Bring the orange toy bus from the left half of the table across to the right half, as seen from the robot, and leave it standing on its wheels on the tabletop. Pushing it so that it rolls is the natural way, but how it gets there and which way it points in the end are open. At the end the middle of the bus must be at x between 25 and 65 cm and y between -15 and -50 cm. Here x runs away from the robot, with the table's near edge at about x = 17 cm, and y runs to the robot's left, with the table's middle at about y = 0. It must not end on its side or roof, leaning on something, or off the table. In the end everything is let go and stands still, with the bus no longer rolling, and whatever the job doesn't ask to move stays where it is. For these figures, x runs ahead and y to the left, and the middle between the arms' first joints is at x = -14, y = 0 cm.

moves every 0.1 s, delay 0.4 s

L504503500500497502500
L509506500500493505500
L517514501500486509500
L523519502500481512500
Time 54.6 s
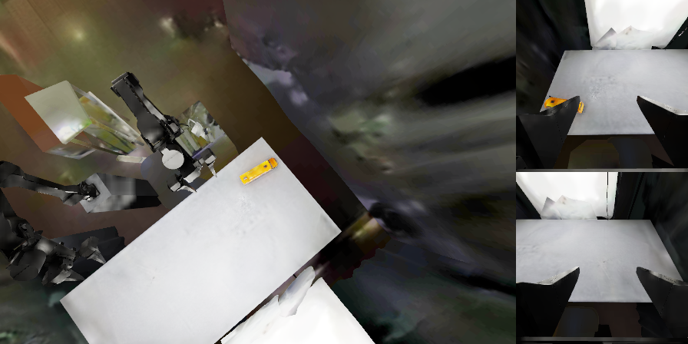C584 R355704184547566441423498437087 L453703261550564441423501436087

L530525504500475514500
L533529505500472515500
L535533508500469514500
L534533510499468514500
L533535513499467512500
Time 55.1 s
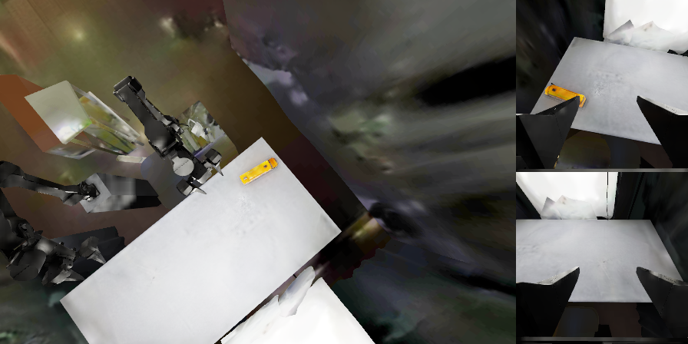C584 R355704184547566441423498437087 L460710261553571453440493421087

L532535514500467510500
L531536516501466508500
L530536518501466507500
L525532518500470504500
L521529517501473503500
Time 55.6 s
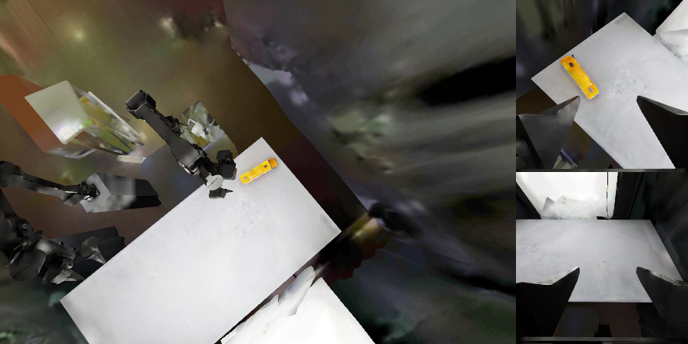C584 R355704184547566441423498437087 L477727267553583484493486401087

L514521512501481502500
L510514508501488501500
L505506504500494500500
L502501500
hold
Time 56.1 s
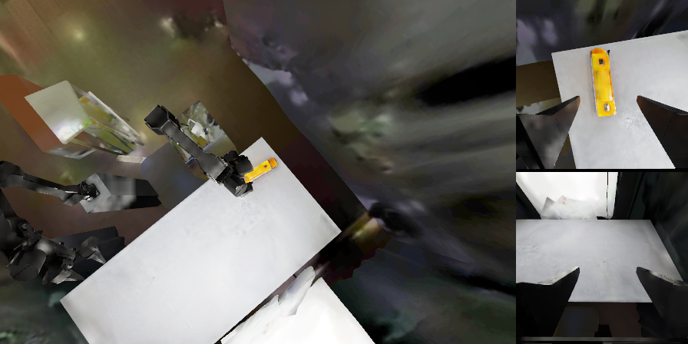C584 R355704184547566441423498437087 L489743275546588514545490411087

hold
hold
hold
L503506500
L505513501
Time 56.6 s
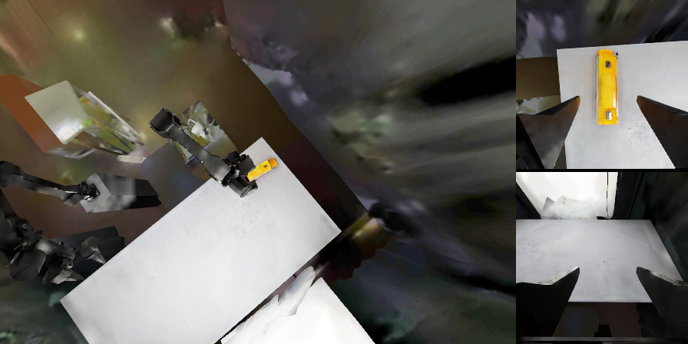C584 R355704184547566441423498437087 L491746277544588518552491415087

L509525502500501500500
L513533502
L512533501
L511529500
L508521500
L505515501
L502507500500501499460
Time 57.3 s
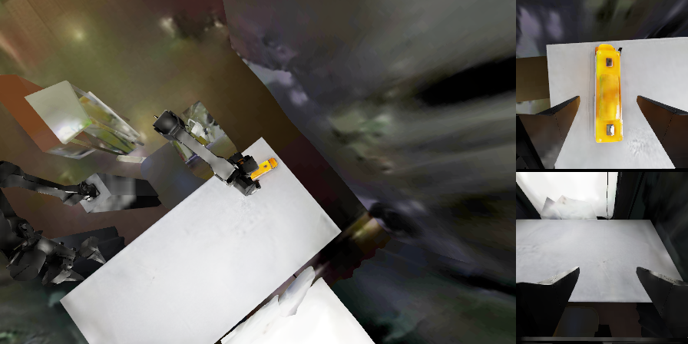C584 R355704184547566441423498437087 L495756277545588517552491415087

L501503501500501500460
L500500500500500500460
L500500500500500500460
L500500499500500500460
L500500500500500500462
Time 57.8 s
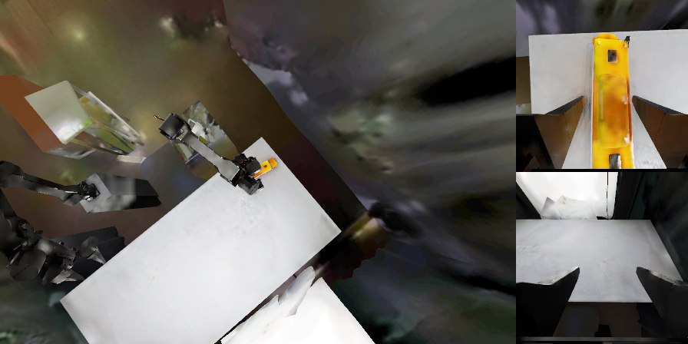C584 R355704184547566441423498437087 L497764278545588517551490415062

L501499500500500500462
L500500500500500500462
hold
hold
hold
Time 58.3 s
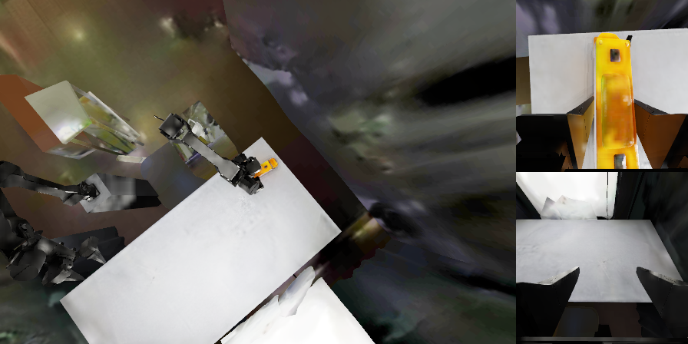C584 R355704184547566441423498437087 L497765278545588517551491414040

hold
L496494496500502500490
L492489493500504500490
L479486481500511499490
L469485472500516499490
L458488462501522500490
L453489457501526500490
L450492456501528500490
L448493455500528499490
L448494455500528499490
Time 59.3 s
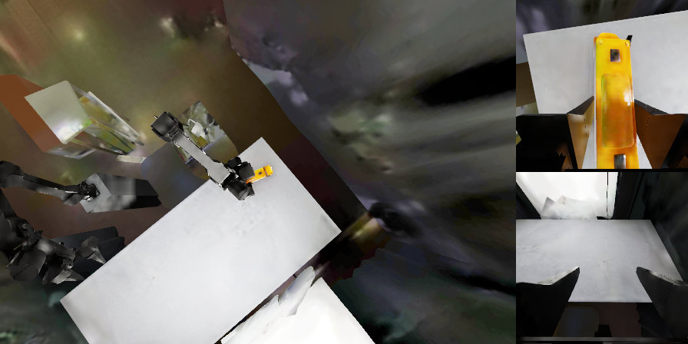C584 R355704184547566441423498437087 L488759269547588509536491407040

L448495455500528499490
L448496456500528500490
L447498456500528500490
L446498456500528499490
L447498456500527499490
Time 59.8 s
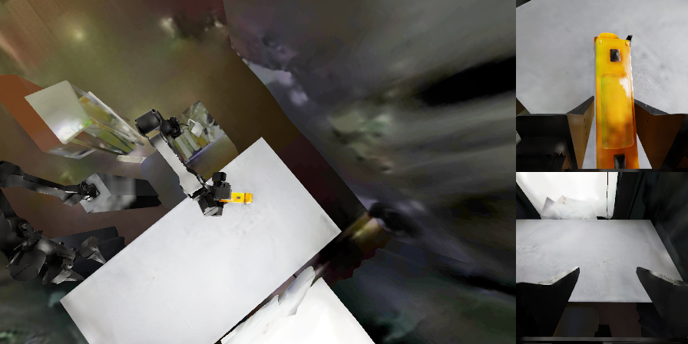C584 R355704184547566441423498437087 L462755248547587487488491401039

L446499457500527500490
L446499458500526500490
L445501459500525499490
L445501459500525499490
L444502459500525499490
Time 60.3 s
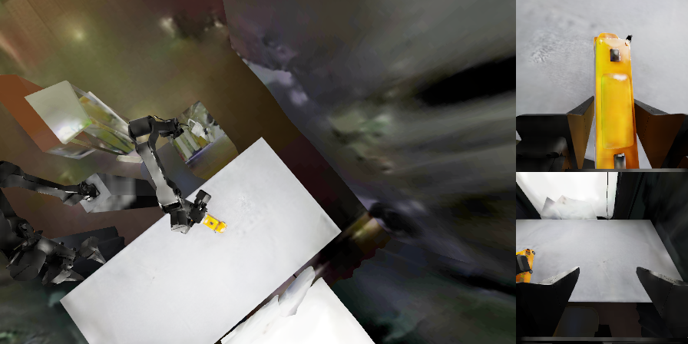C584 R355704184547566441423498437087 L436755226535588467444491418039

L444502459500524500490
L444504460500523500490
L444505460500522499490
L445507461499521499490
L447508463499520500490
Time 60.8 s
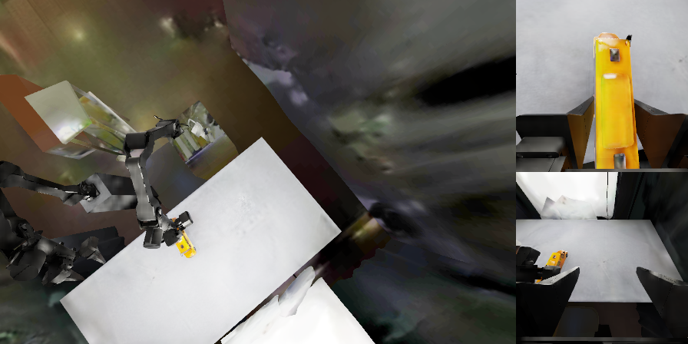C584 R355704184547566441423498437087 L409756206517588455414491450039

L457511470500516500490
L465511477500512500490
L479511487500507500490
L489510492500504500490
L496506497
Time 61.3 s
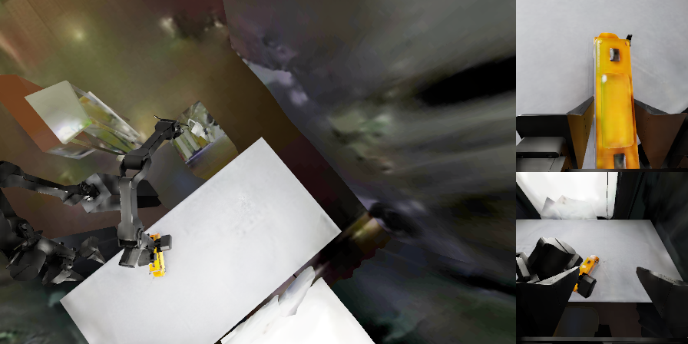C584 R355704184547566441423498437087 L382761187500588452402491484039

L498502499
L500502501
L500503501
L500503501
L500503501
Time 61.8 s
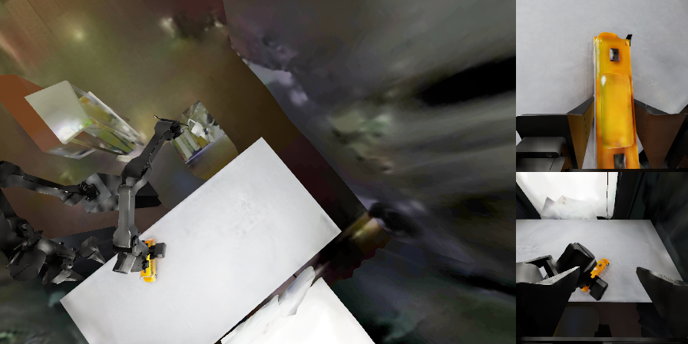C584 R355704184547566441423498437087 L375764182496587452401491493039

L500502500
hold
L499501501
hold
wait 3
L500501500500500500527
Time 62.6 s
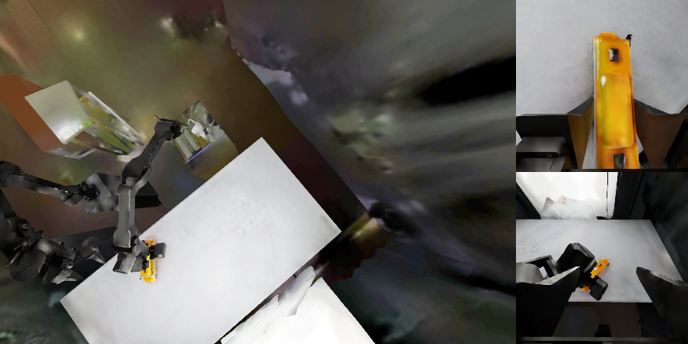C584 R355704184547566441423498437087 L375764182496587452401491493039

L500501500500500500527
L500500500500500500525
L500499499500500499505
L500495499
L500498499
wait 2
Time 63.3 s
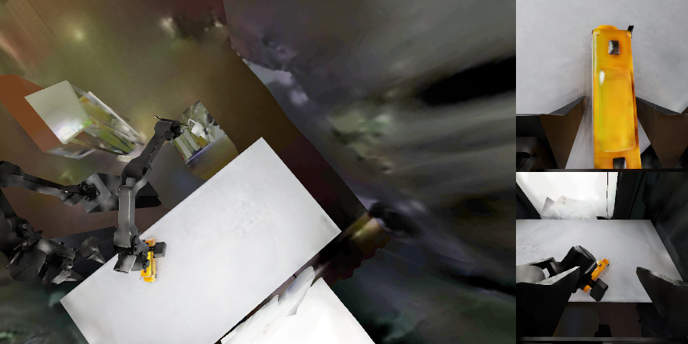C584 R355704184547566441423498437087 L374766183496588453401491494066

L501494504499500500522
L501488508500500500522
L502478516500500500511
L503470521
L503468526
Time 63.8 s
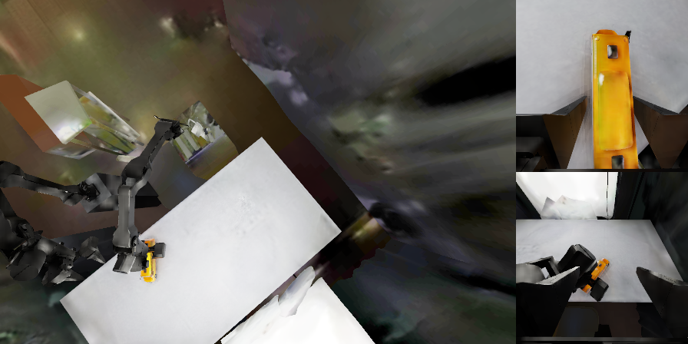C584 R355704184547566441423498437087 L374765183496588453401492494070

L504468526
L503477521
L502485515
L501494508
L500498503
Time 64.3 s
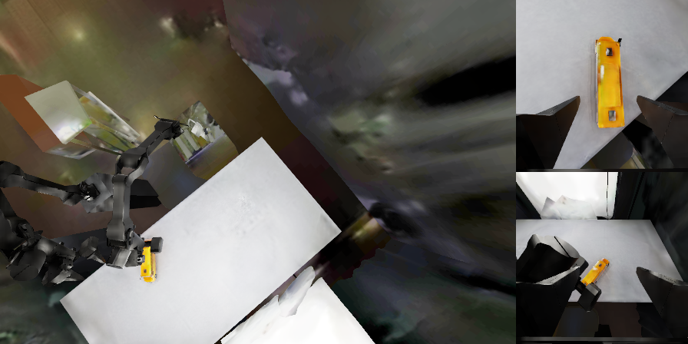C584 R355704184547566441423498437087 L375752191496588452401491494087

hold
hold
hold
hold
hold
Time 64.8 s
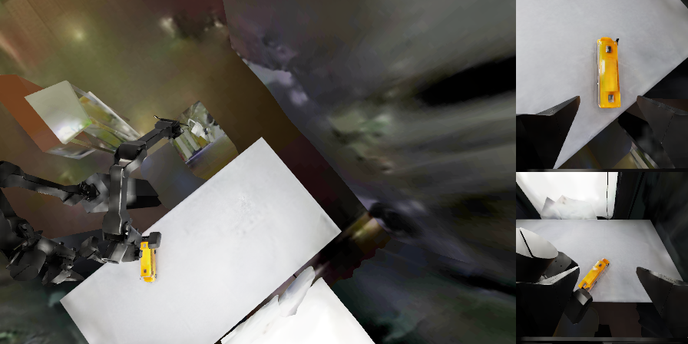C584 R355704184547566441423498437087 L376747196496588452401491494087

hold
hold
hold
hold
hold
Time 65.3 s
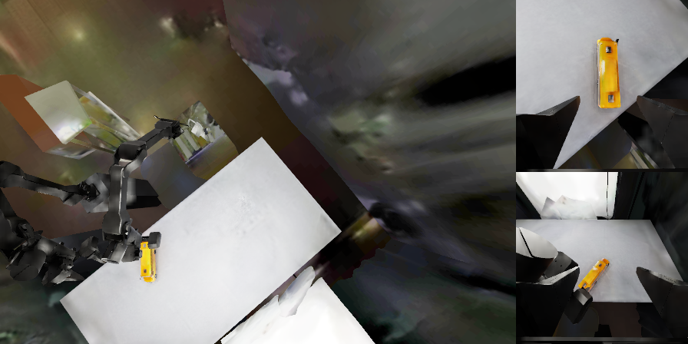C584 R355704184547566441423498437087 L376746196495588452401491494087

hold
hold
hold
hold
hold
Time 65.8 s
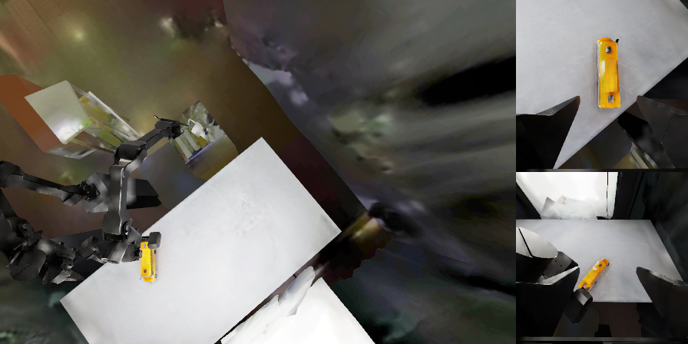C584 R355704184547566441423498437087 L376746196495587452401491494087

done
